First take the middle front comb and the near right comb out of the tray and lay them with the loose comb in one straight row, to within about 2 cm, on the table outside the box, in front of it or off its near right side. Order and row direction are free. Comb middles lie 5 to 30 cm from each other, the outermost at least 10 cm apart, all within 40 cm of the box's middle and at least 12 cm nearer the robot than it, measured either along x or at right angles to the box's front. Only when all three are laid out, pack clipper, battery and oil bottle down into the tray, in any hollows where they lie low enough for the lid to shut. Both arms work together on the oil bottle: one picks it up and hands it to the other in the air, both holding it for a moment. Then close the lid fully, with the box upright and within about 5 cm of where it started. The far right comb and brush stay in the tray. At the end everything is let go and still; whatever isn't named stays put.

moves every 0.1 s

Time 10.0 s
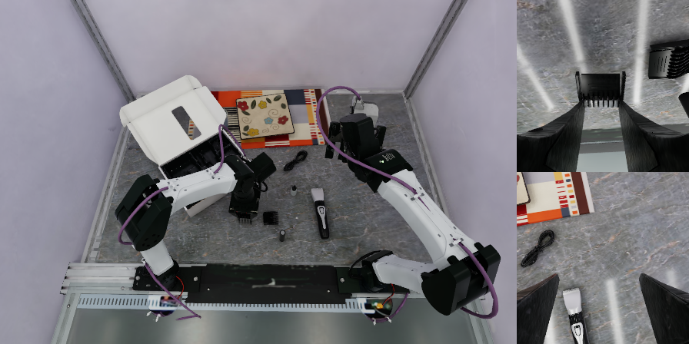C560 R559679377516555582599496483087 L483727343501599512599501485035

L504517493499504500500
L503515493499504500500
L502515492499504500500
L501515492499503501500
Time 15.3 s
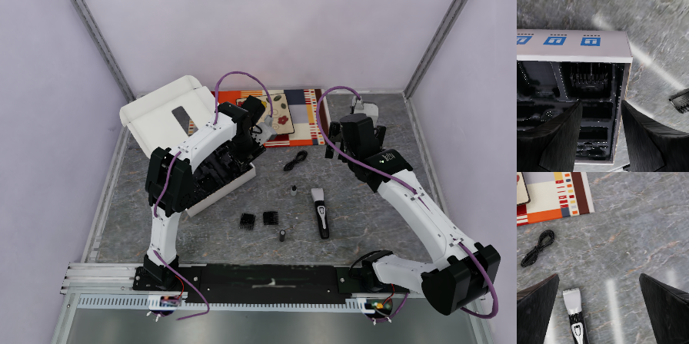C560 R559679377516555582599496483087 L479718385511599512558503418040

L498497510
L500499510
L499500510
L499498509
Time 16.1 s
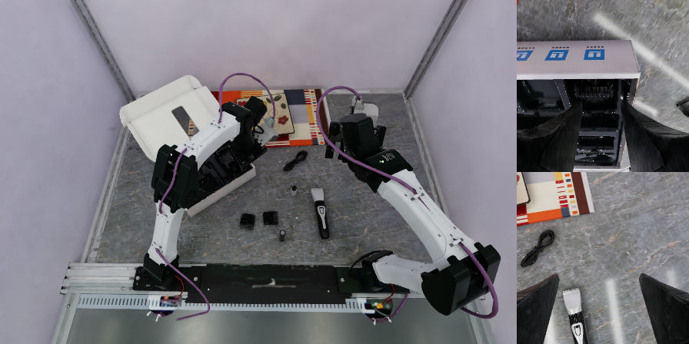C560 R559679377516555582599496483087 L480722387509599509555502417040

L498492507501498498500
L498491507501498497500
L498491507501498497500
L497491506501498498500
L497491506501498498500
L498491506501498498500
L498491506501498498500
L498491506501498498500
L498492506501498498500
L497492506501498498500
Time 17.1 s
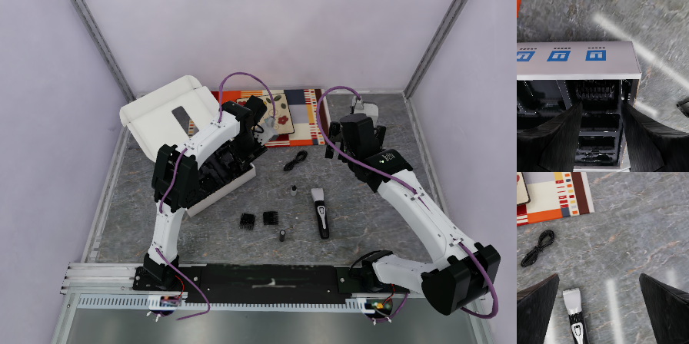C560 R559679377516555582599496483087 L480722388510599509556502417040

L498493505
L498494504
L498495503
L498495503
L499495503
L499495503
L499495503
L499495503
L498495503
L499495503
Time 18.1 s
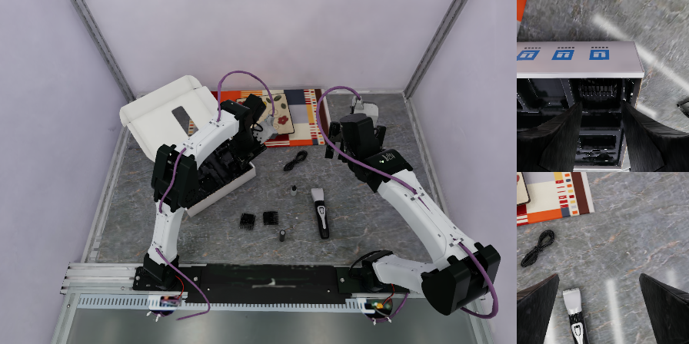C560 R559679377516555582599496483087 L480721389510599510556502417040

L499496502
L500497501
L500497501
L500498501
L500498501
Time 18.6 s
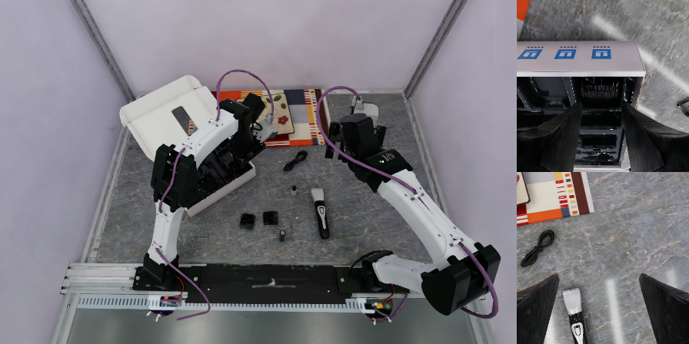C560 R559679377516555582599496483087 L480721389511599510557502418040

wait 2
L498501501
L496504501499499501500
L496504501
L497507501
L498509501498499502500
L498509501
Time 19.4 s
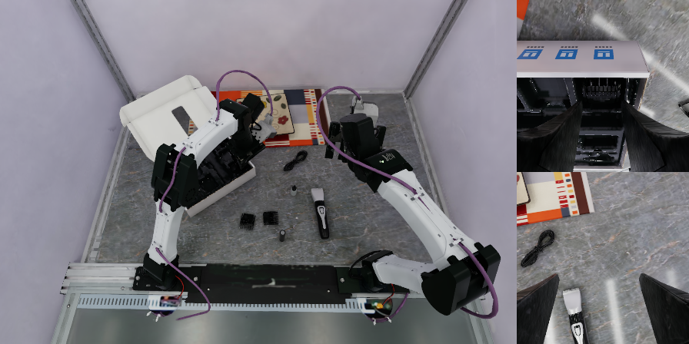C560 R559679377516555582599496483087 L479722389510599509557502418040

L498511501
L498510500498500502500
L498508501
L499509501
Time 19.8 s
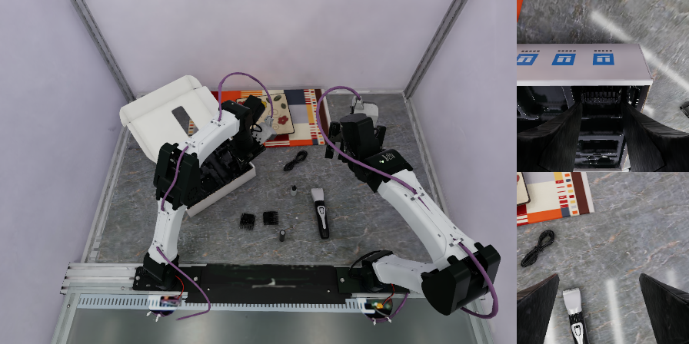C560 R559679377516555582599496483087 L479724389509599507557501418040

L499509501499500501500
L499507501499500501500
L499507501
L499507502
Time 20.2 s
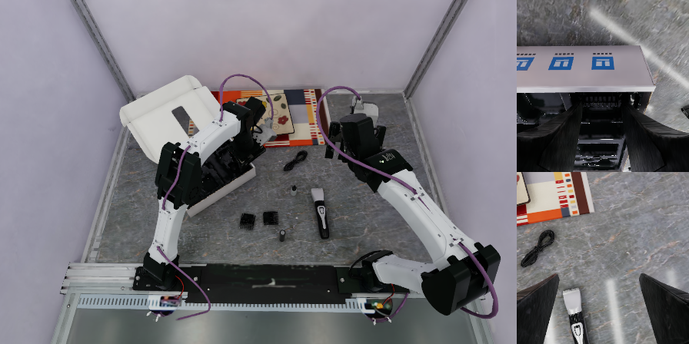C560 R559679377516555582599496483087 L479726389508600506557500418040

L499505502
L499502502
L499501502
L499501502
L499501502
L499501502
L499502502
L499502502
L500502501
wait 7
L500501501500500500495
L500501501500500500495
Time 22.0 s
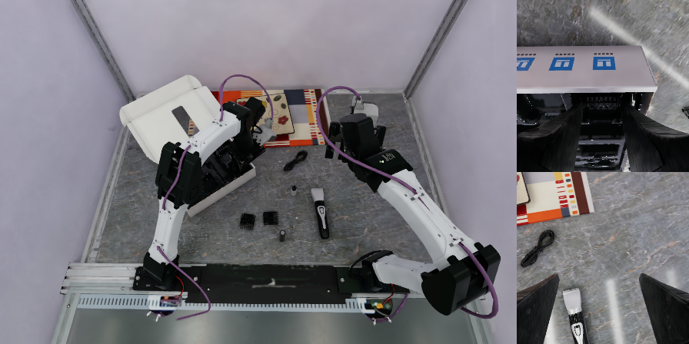C560 R559679377516555582599496483087 L479726389508600505557500418039

L500501501500500500493
L500500501500500500493
L500500501501500500493
L500500501501500500493
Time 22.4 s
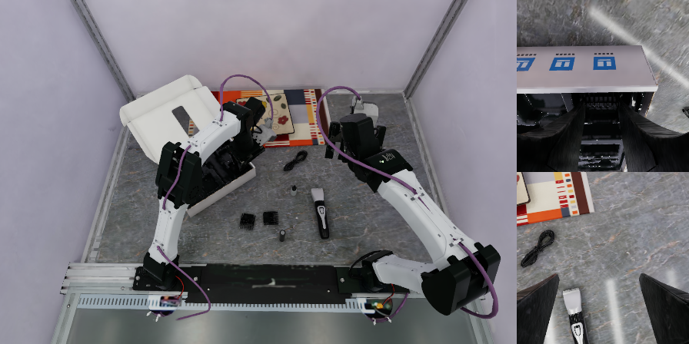C560 R559679377516555582599496483087 L479727389508600505557500418034

L500500501500500500495
L500500501500500500495
L500500501500500500506
hold
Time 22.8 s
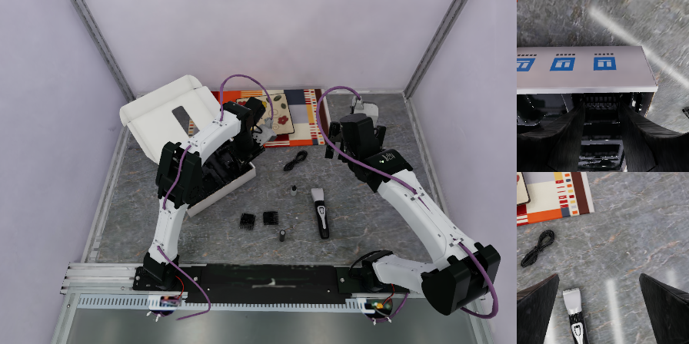C560 R559679377516555582599496483087 L479727389508600505557500418034

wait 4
L500496500501500500500
L500492500502500499500
L500483500504500498500
L500474500506499497500
L499457494506499497500
L497439488505498498500
L494443474504497498500
L492454460503497498500
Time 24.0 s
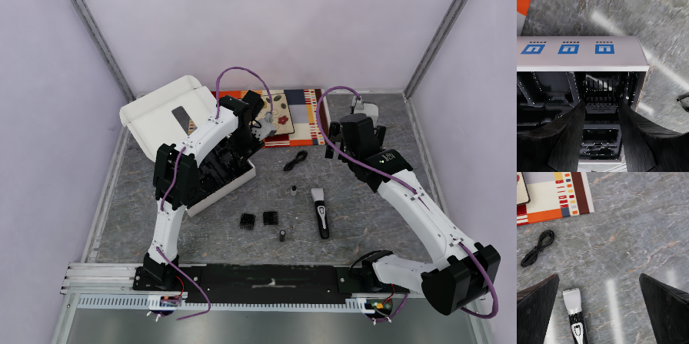C560 R559679377516555582599496483087 L478718388510599508558501418034

L487472446501496500500
L490484454500496501500
L496492458502497500500
L498497461503497499500
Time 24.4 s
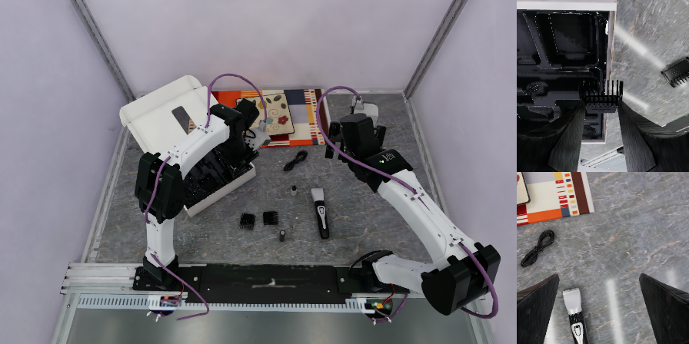C560 R559679377516555582599496483087 L474715374508600505559499419034

L494499454503496499500
L497493464504496499500
L498492466505496498500
L497495464505496498500
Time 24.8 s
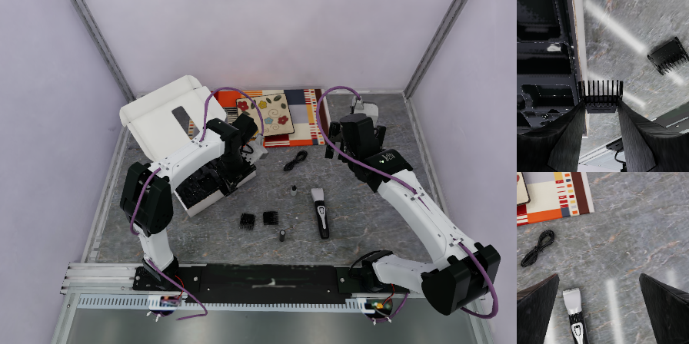C560 R559679377516555582599496483087 L472716363507600505560499420034

L493501455503496499500
L495499462503496499500
L496504466504496499500
L496511467504496499500
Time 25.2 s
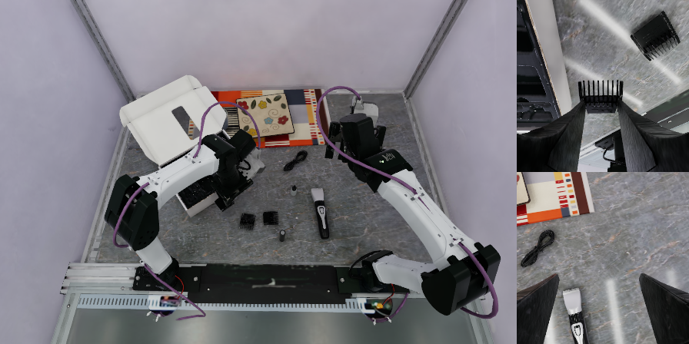C560 R559679377516555582599496483087 L469718351507600504561499421034

L493519462503496500500
L496513470503496499500
L499515482504496498500
L501517492505496498500
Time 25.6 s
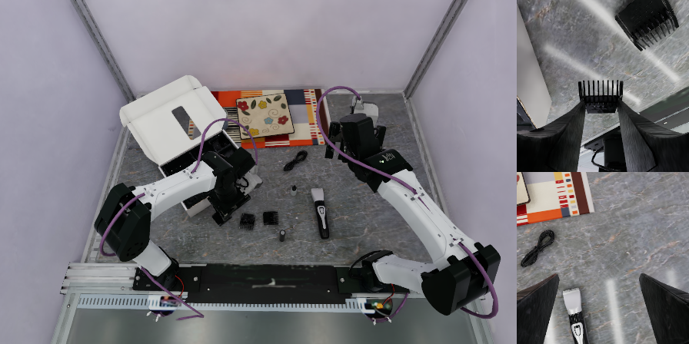C560 R559679377516555582599496483087 L467724343506600503563499422034

L501520493504497498500
L501518494504498499500
L502514495504498498500
L502512496504499498500
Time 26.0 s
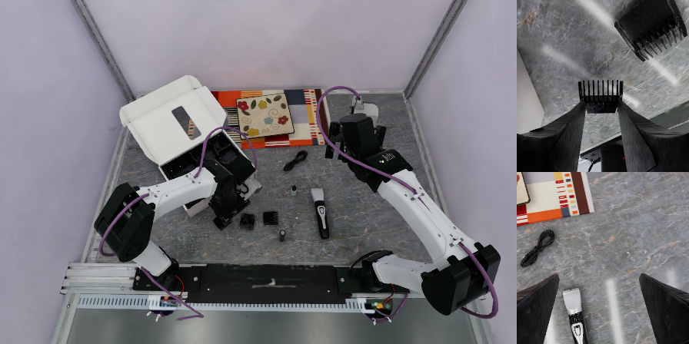C560 R559679377516555582599496483087 L467729341506600504563499423034

L501511495503499499500
L500510495503499499500
L500510496
L500511495
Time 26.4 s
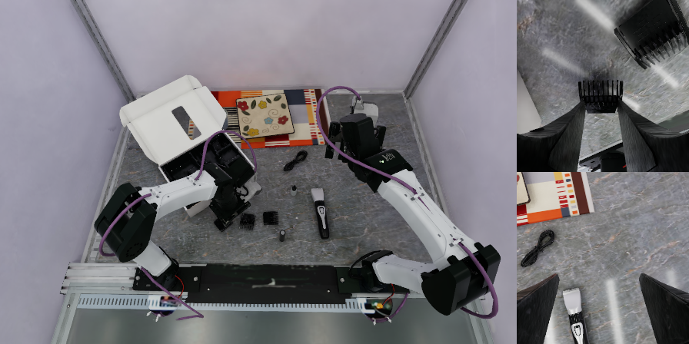C560 R559679377516555582599496483087 L467732341507600505563499423034

L500509496
L500507496
L499505495
L498505494
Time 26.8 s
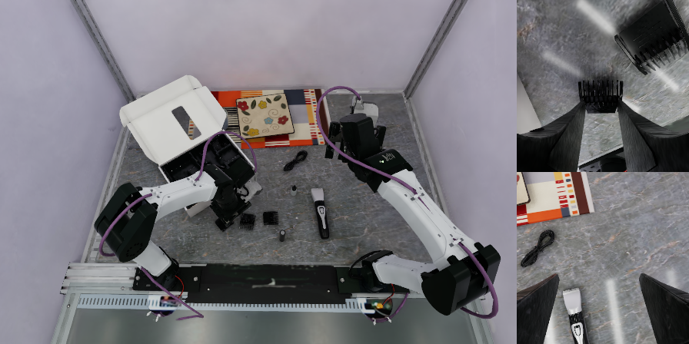C560 R559679377516555582599496483087 L468733342509599507563500423034

L497504493
L497504493
L497504493
L497504493
L497504493
L497504493
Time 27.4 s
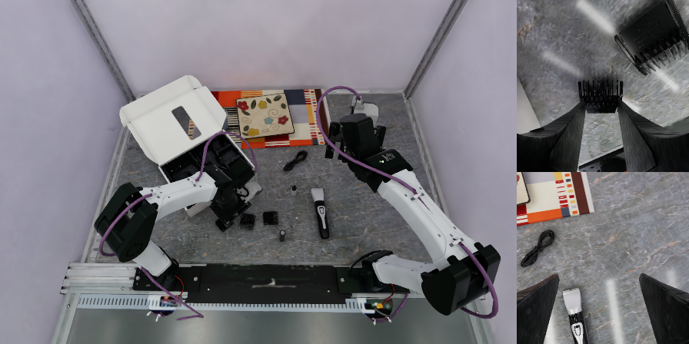C560 R559679377516555582599496483087 L468734341508599507564500423034

L497503494
L499501497
hold
L501498501
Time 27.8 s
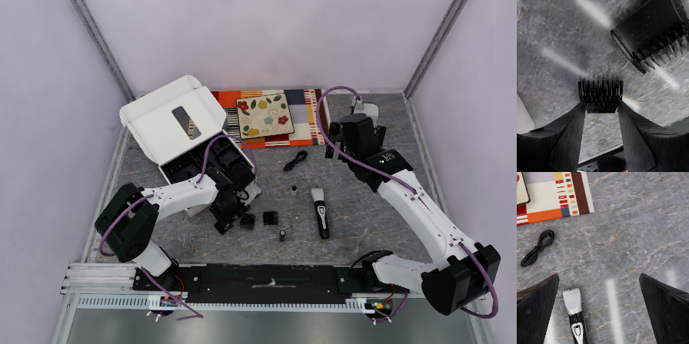C560 R559679377516555582599496483087 L467735340507600506564500423034

L501498501
L500498501
L500498500
L500498500
L500498500
L501497500
L501497501
L501497501
L501497501
L501497501
L501497501
L501497501
L501495501501500499514
L500493501502500498514
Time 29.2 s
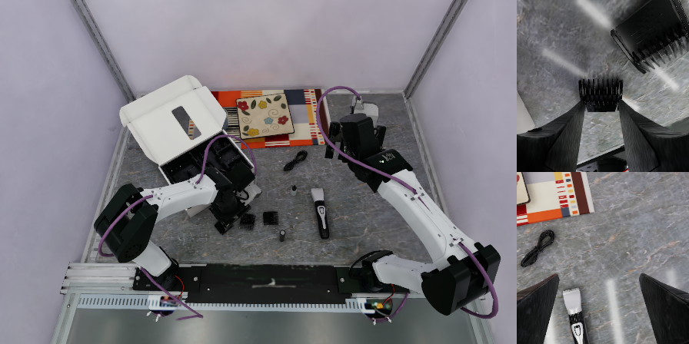C560 R559679377516555582599496483087 L467735340508599507564500423041

L501484501505500495512
L500477501508500492500
L507472495509502488500
L513471490508505486500
